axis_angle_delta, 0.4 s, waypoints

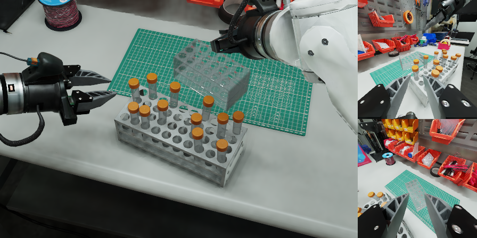R 604 25 224, 64 42 -64, 54 -84 0, 32. L 510 247 136, 53 -78 -34, -83 -56 -1, 27. Camera 13 0 765, 58 13 -80, 21 -98 0

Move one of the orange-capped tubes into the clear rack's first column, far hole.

right position: 0.1 -0.1 0.0; rotation: -0.30 -0.18 -0.94 0.1; gripper: 3.2
left position: 3.0 -3.7 -3.9; gripper: 2.7
